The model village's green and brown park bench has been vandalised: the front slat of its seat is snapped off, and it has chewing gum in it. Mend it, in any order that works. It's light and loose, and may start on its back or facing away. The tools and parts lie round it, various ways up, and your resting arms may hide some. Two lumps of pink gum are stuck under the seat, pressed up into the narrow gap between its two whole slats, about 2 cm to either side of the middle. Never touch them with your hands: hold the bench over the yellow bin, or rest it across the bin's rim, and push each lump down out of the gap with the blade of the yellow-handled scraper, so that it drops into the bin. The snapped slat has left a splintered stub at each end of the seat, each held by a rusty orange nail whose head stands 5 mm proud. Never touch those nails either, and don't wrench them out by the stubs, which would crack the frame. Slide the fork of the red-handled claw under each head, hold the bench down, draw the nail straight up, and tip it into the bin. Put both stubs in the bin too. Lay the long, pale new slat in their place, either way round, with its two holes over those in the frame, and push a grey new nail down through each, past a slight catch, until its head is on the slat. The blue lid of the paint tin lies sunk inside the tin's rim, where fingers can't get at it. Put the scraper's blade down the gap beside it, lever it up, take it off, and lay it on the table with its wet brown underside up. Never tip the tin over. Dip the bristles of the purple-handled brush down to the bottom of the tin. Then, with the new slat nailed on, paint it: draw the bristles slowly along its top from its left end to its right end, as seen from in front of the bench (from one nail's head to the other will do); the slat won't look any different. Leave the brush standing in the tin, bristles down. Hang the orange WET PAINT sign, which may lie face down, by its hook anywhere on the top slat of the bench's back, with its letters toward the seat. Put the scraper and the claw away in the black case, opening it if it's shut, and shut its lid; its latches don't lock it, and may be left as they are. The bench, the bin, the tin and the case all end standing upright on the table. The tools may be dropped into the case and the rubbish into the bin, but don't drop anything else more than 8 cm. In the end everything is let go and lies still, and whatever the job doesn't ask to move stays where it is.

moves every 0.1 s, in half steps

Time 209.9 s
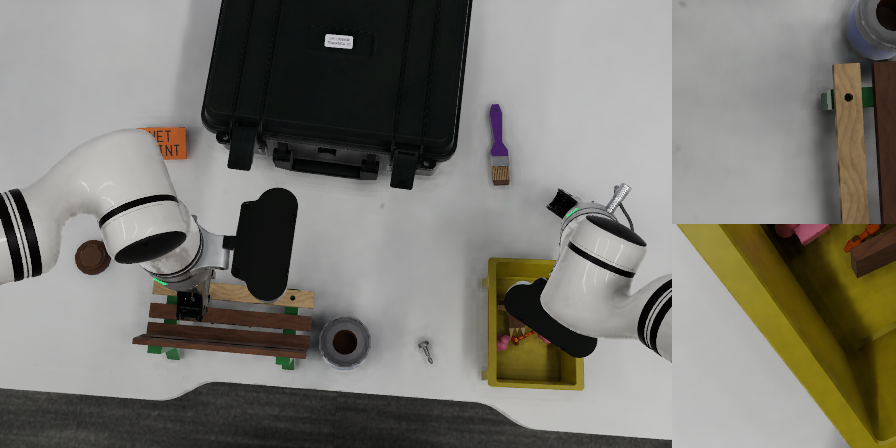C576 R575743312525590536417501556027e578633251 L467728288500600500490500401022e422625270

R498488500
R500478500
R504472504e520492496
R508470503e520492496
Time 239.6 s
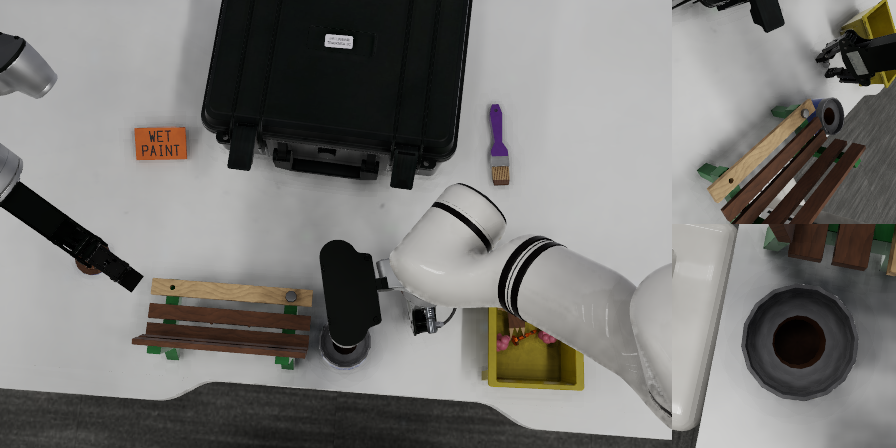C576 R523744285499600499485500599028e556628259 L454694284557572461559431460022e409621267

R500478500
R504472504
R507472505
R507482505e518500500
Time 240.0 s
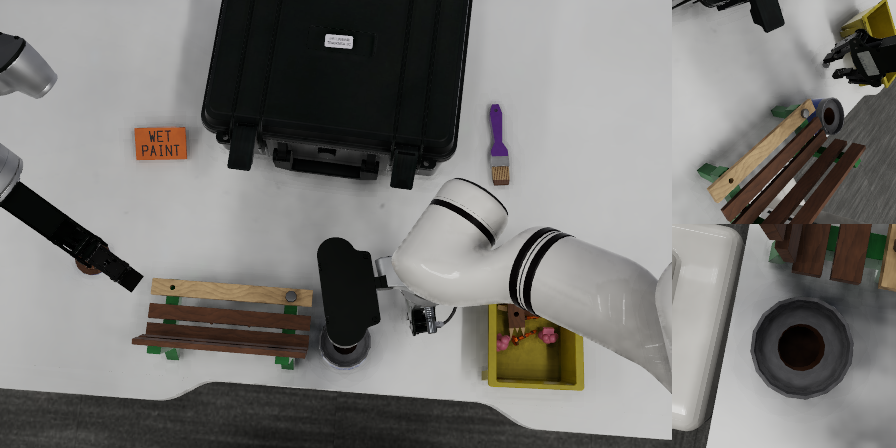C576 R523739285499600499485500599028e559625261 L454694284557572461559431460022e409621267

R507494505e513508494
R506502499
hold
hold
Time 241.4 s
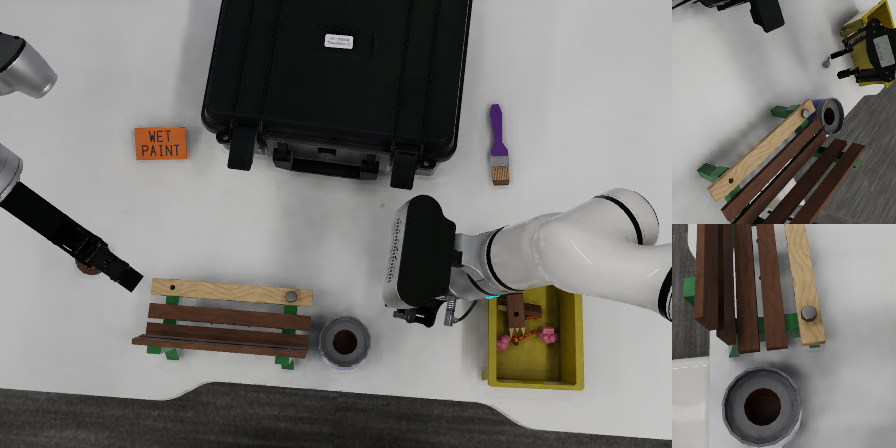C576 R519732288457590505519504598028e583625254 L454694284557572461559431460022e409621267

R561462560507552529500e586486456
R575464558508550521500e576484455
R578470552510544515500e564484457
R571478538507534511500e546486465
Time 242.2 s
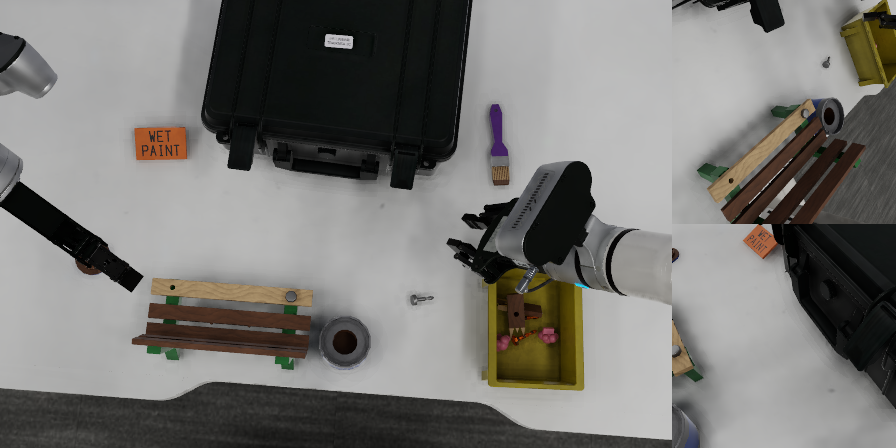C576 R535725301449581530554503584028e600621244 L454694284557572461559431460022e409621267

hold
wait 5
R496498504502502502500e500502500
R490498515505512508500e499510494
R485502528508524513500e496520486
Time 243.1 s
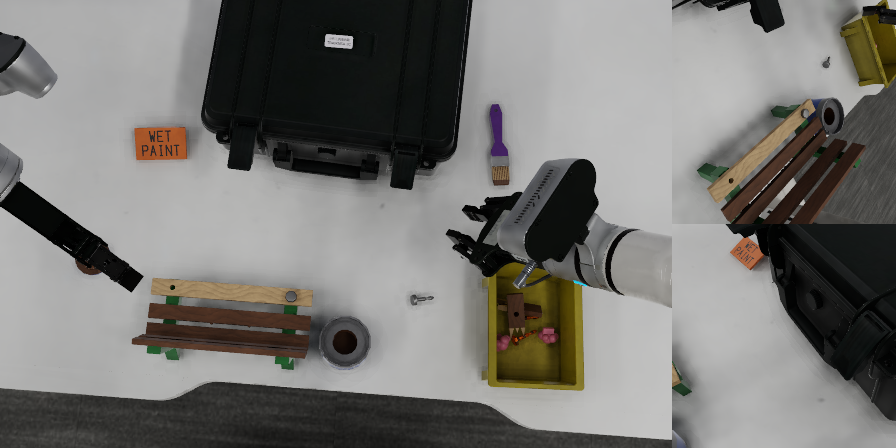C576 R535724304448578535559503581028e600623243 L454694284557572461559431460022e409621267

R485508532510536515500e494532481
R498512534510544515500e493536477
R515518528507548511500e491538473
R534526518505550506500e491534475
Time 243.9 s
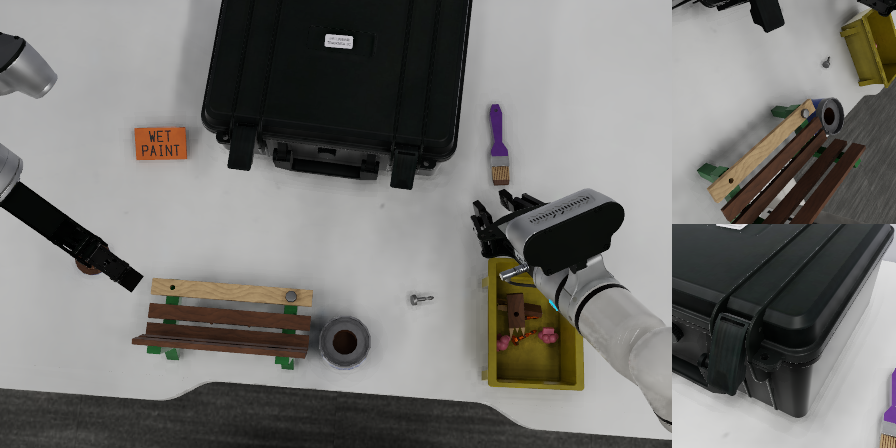C576 R545731311470571564592503539028e598633235 L454694284557572461559431460022e409621267

hold
hold
R496500498
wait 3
R501502510502506500500e492506503
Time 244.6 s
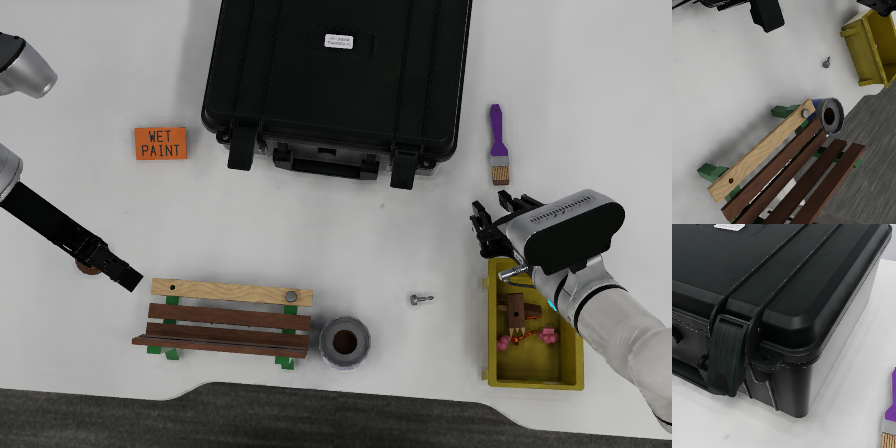C576 R545731311471571564592504538028e597634235 L454694284557572461559431460022e409621267

R510506531502522498500e475516511
R519514542500538496500e456526517
R522524534496546496500e444532518
R519532510491542495500e443530516
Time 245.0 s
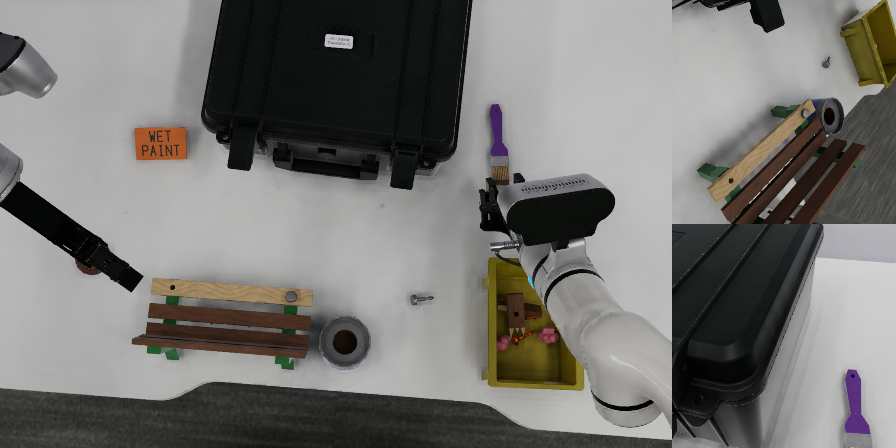C576 R550735318491573568599500513028e589638238 L454694284557572461559431460022e409621267

R509526495492528497500e459520511
R499512494496512498500e481508506
hold
hold
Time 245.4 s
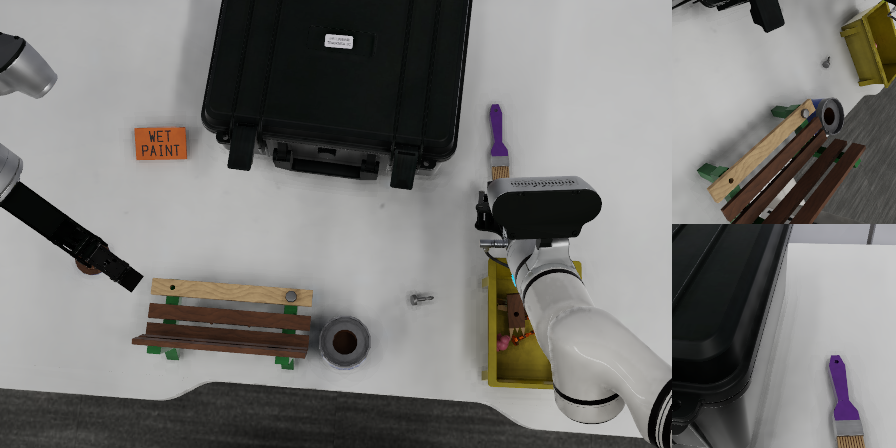C576 R550737317497575566600500504028e585640239 L454694284557572461559431460022e409621267

hold
hold
R502500502500500500512
R502500502500500500512
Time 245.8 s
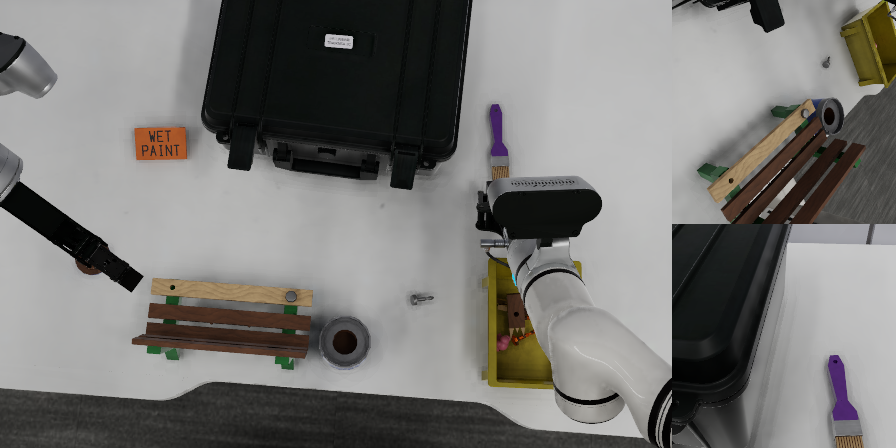C576 R550738317498575566600499504035e585640239 L454694284557572461559431460022e409621267

R500500500500500500507
Re501506490
Re501506490
hold
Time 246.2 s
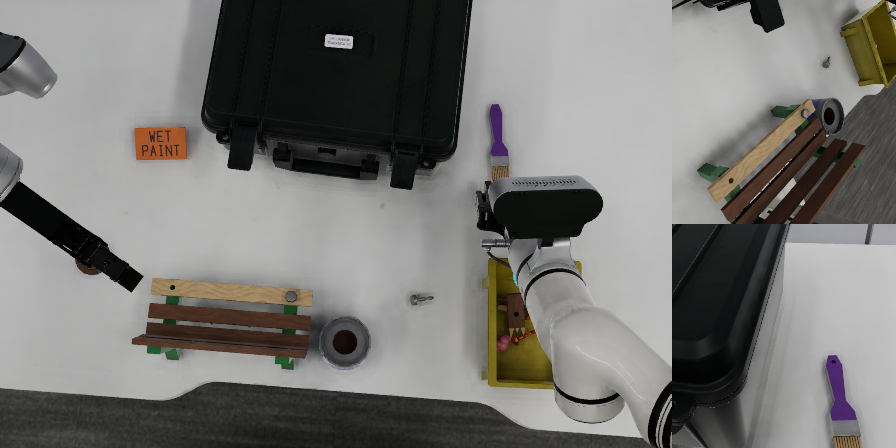C576 R551738317498575566600499504039e585641238 L454694284557572461559431460022e409621267

hold
hold
hold
hold
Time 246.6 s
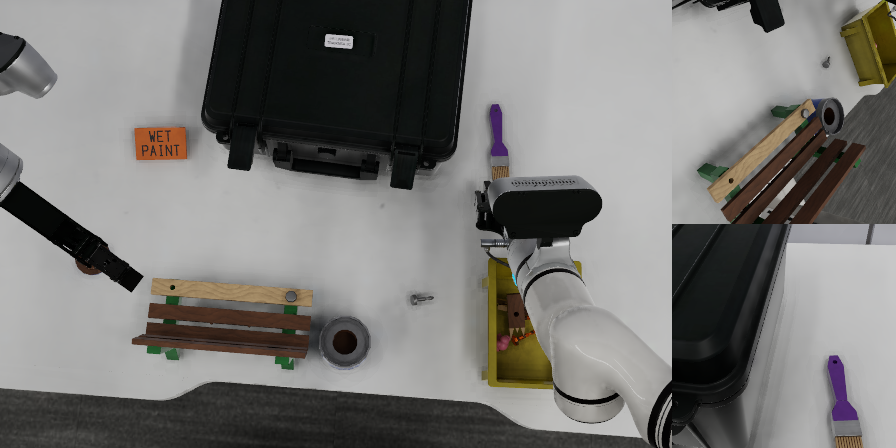C576 R551738317498575566600499504039e585641238 L454694284557572461559431460022e409621267

hold
L502506502502502502500e500502500
L507522509509506505500e502504500
L516542516517512508500e508508501
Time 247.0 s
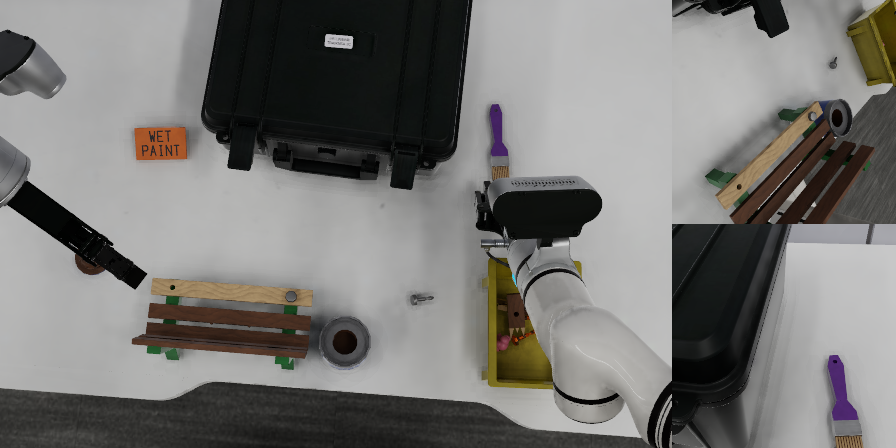C576 R550738317498575566600499504039e585641238 L455697286554575462560434455022e410621267

L527558523523518509500e512510501
L539568528531524509500e516512502
L556570532537528506500e518514502
L575568526538532502500e522516502
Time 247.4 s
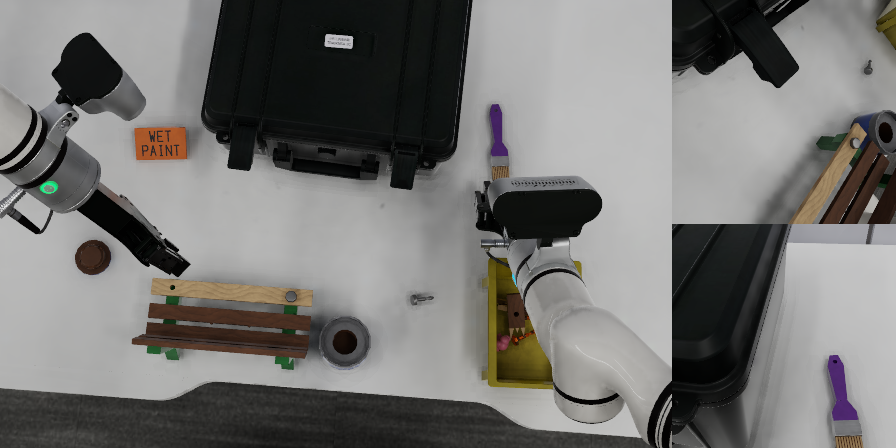C576 R550738317498575566600499504039e585641238 L464711292544585473553450431022e412623267

L591560518538534498500e525516503
L607548506537536492500e525516503
L616534491535534486500e522516502
L618522477530532483500e518514500
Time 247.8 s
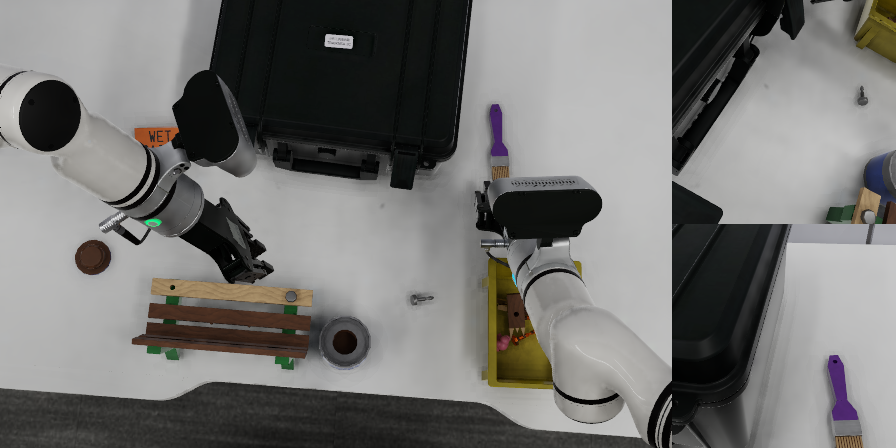C576 R550738317498575566600499504039e585641238 L483720293544588484534467412022e417626267

L609512468526530481500e518512500
L595502463520524482500e516510500
L573498466515518486500e512508499
L546498477509510491500e508504499
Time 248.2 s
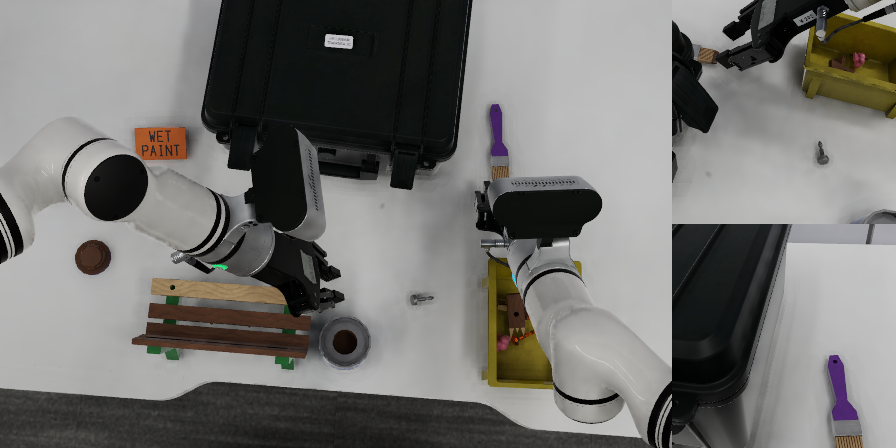C576 R550738317498575566600499504039e585641238 L502721286552585489515478404022e420628267

L519498490504504496500e504502500
L504498498
hold
hold
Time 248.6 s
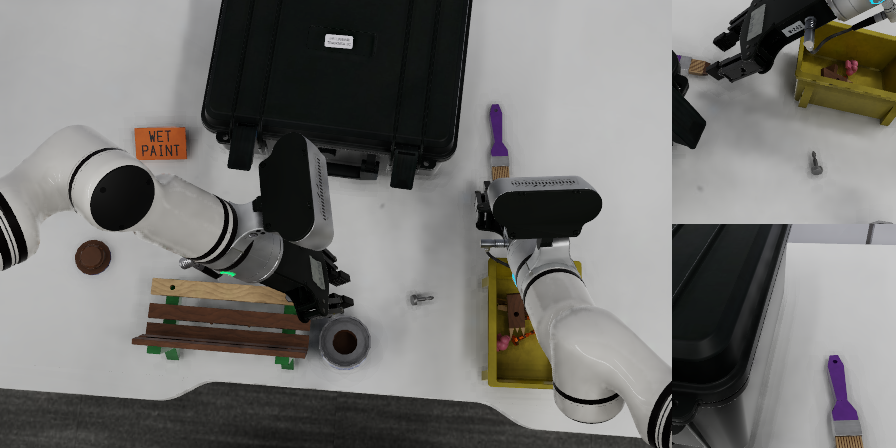C576 R550738317498575566600499504039e585641238 L504721285554584489513479403022e420629267

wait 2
L506510501502500500500e506504499
L519530504510500499500e513514494
L535550504517500494500e523528489
L546560501523502491500e528536483
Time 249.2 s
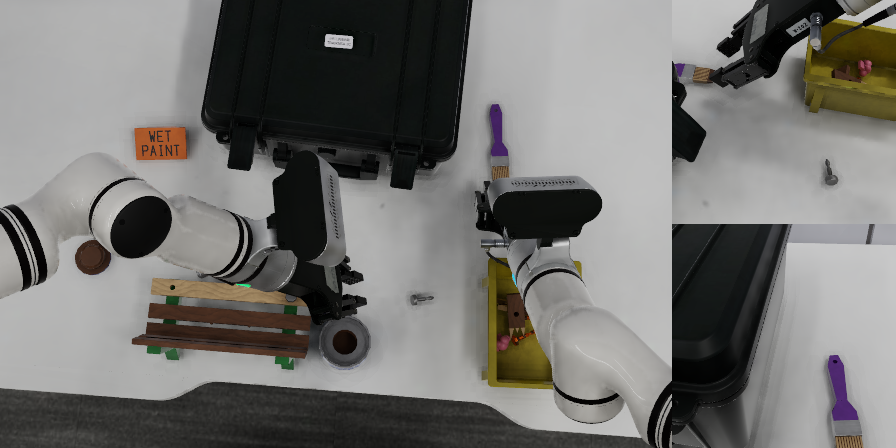C576 R550738317498575566600499504039e585641238 L509728286556583497512488402022e423632266

L548556499525504491500e532536480
L547540493521506492500e528530483
L534524494513502492500e519520488
L516510496506500497500e509508495
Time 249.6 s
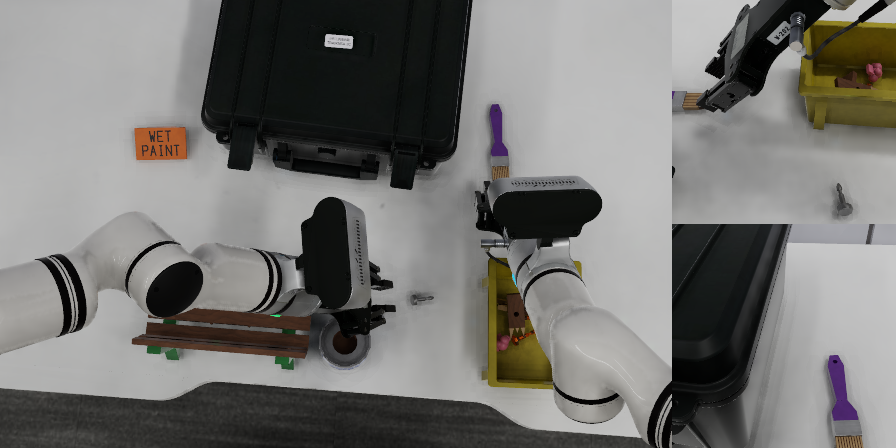C576 R550738317498575566600499504039e585641238 L516735286560580505510500400022e427637263

L504504500
hold
hold
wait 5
L508506499
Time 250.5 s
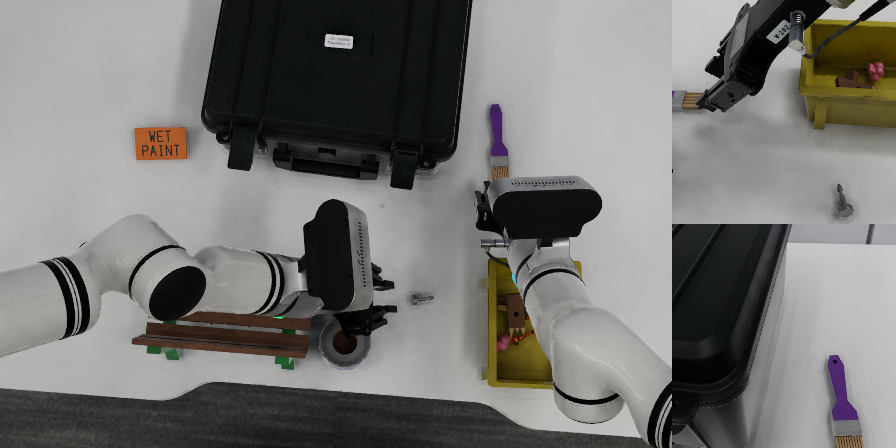C576 R550738317498575566600499504039e585641238 L517735286560580506510500400022e428638263

L514512500502498498500
L512508501
L510508501
L512510503
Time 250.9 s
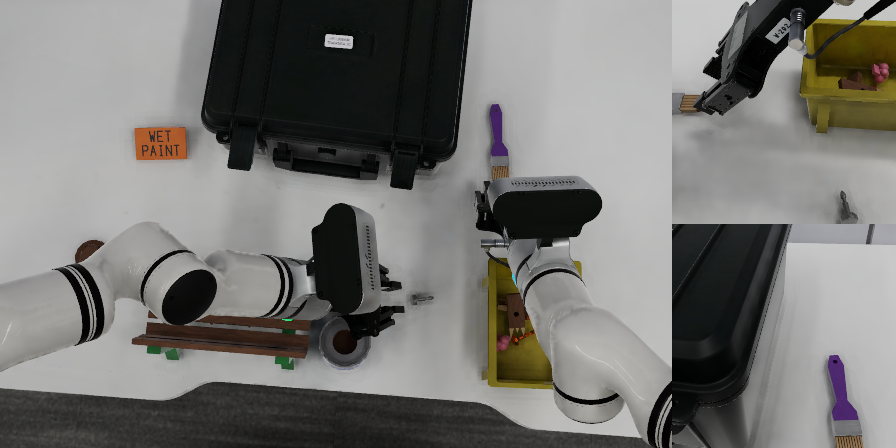C576 R550738317498575566600499504039e585641238 L519737286560580507510501401022e430639261

L514510500500498498500
L512508501
L510510501498496498500
L510508501
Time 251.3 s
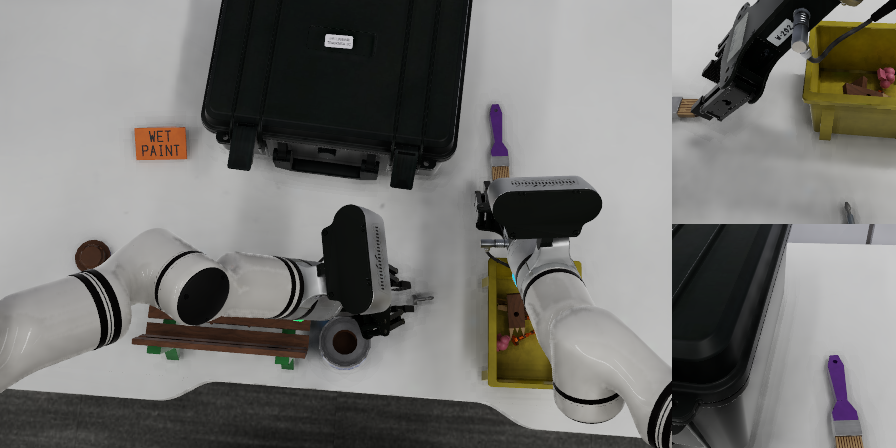C576 R550738317498575566600499504039e585641238 L522739286561579507512500401022e433641260

L508508499
L508508499
L508506501500498498500
L506506501
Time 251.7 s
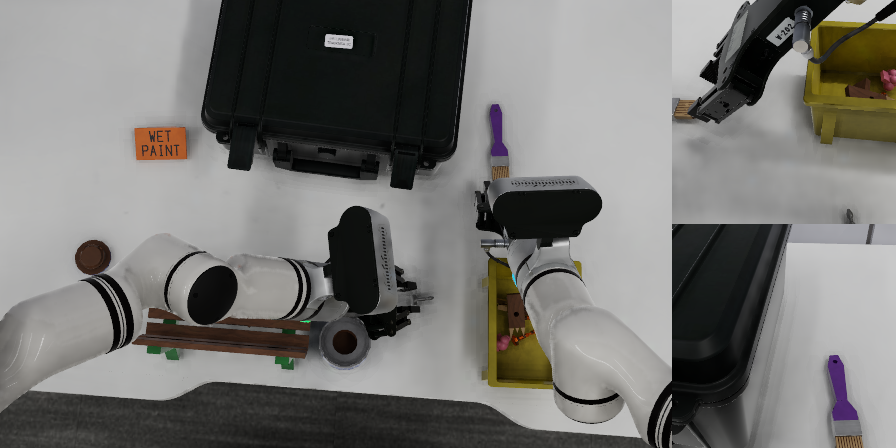C576 R550738317498575566600499504039e585641238 L523740286562578508512500401022e436643259

L504506500
L504506500
L506506499
L504504500
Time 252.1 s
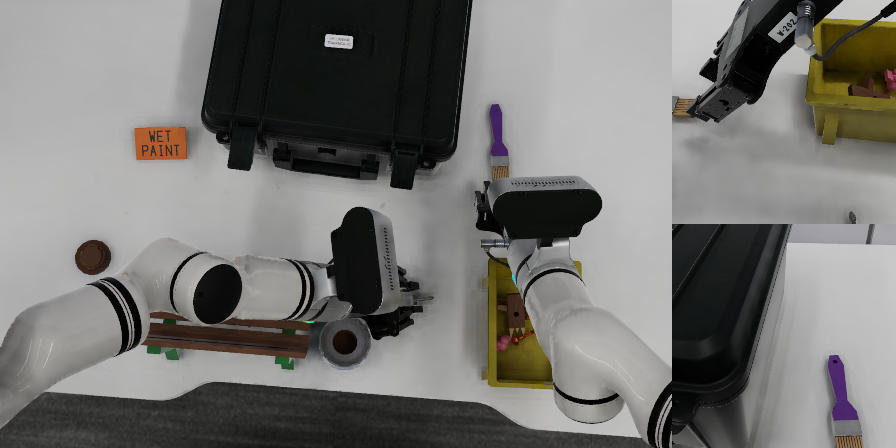C576 R550738317498575566600499504039e585641238 L524741286562578508513500401022e437644258

L504502500
L504504502500498500500
L506504499
L506504501
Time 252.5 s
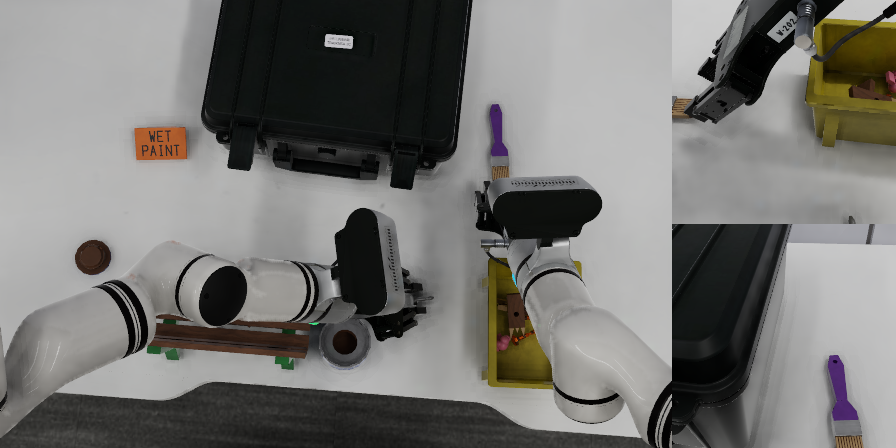C576 R550738317498575566600499504039e585641238 L525742286562578508513500401022e438644257

L506504501502498498500
L506504501
L504506500e508498503
L502504502e507494507
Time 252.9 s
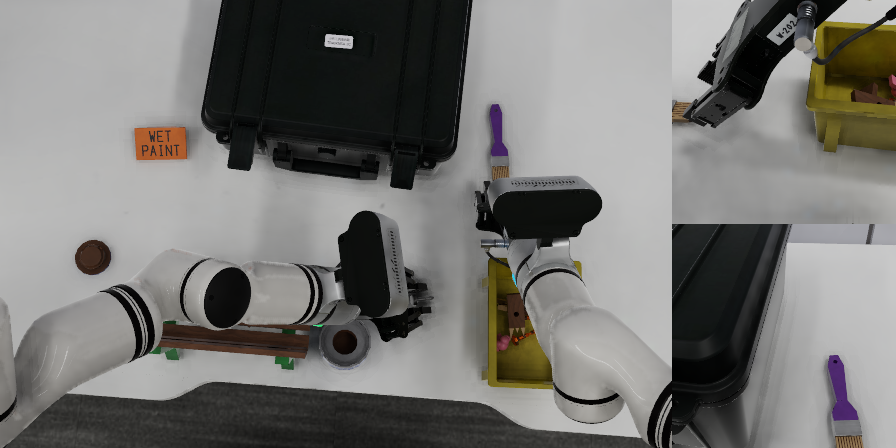C576 R550738317498575566600499504039e585641238 L527743286563577509514500401022e440645257

hold
L496502502
L496502500
L496502500
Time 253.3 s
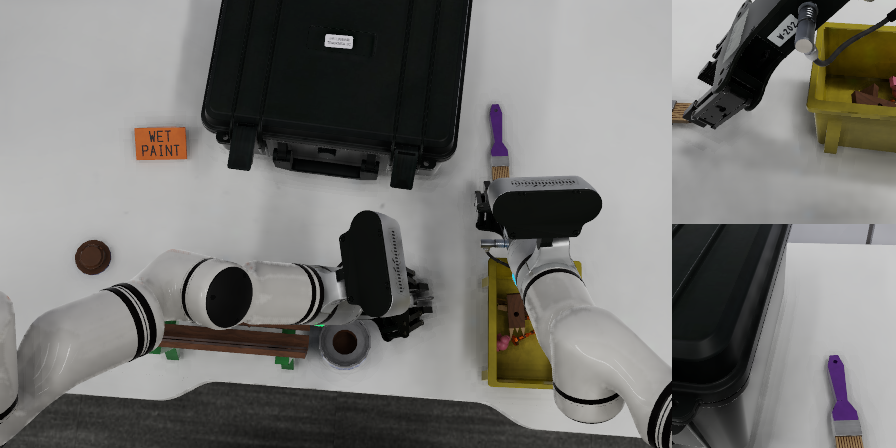C576 R550738317498575566600499504039e585641238 L527743286563577509515500401021e440644257

L496502500
L496502500
L496502500
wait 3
L498502500500500500478
L498502500500500500478
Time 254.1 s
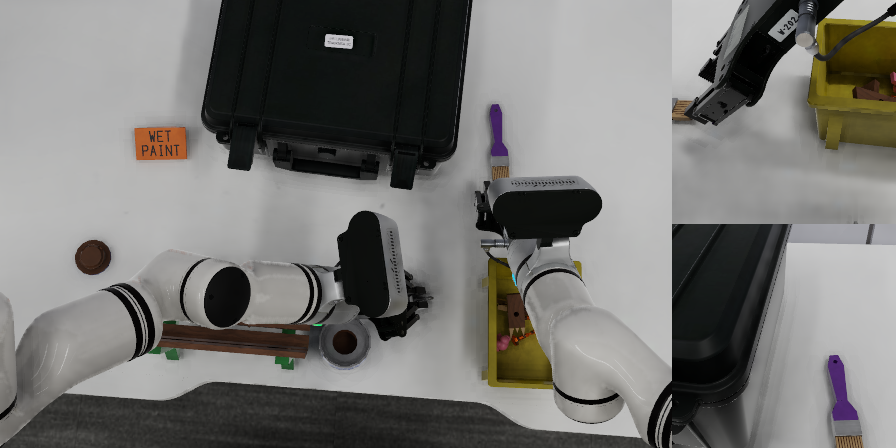C576 R550738317498575566600499504039e585641238 L526743287562578509514501401011e440644257

L502498498498500500489
L504498498500500500490
L504498500500502500490
L504498500
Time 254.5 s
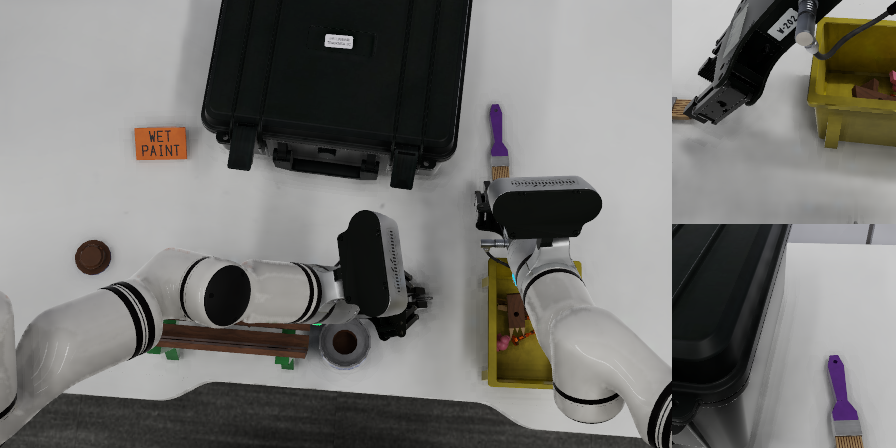C576 R550738317498575566600499504039e585641238 L526743287562578509514500401011e440644257

hold
hold
hold
L500498500498498498490e498500500
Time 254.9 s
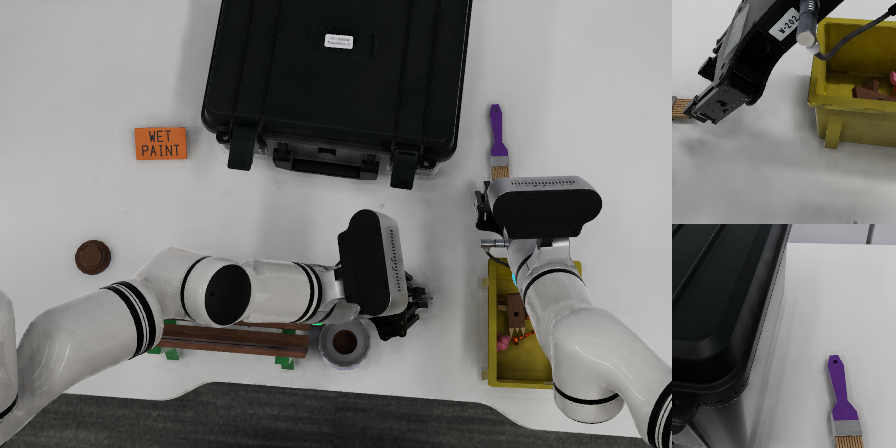C576 R550738317498575566600499504039e585641238 L526743286562578509514500401011e440644257

L496496500492492499490e494500501
L486494500482482498490e486498502
L480488502473476497490e478496502
L474484501463468496490e474496503
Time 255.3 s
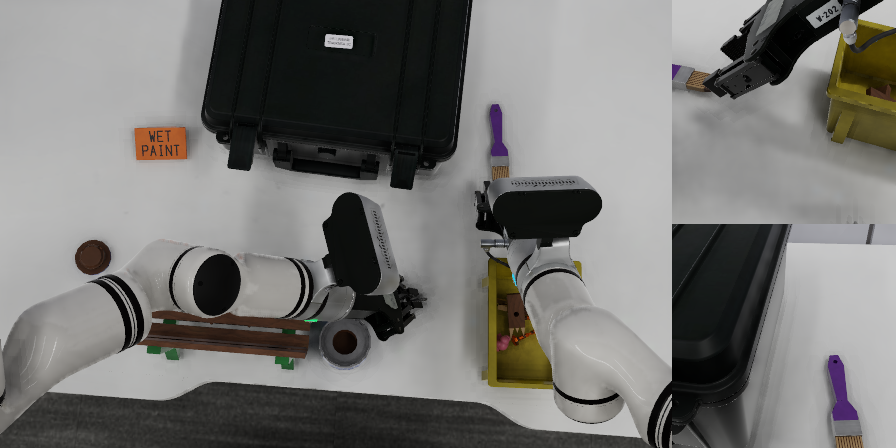C576 R550738317498575566600499504039e585641238 L524742286562578506525487404011e438644258

L472476503459464494490e470494503
L468472502455462493490e466494504
L466464504451458493490e464492504
L466460502449456494490e464492502
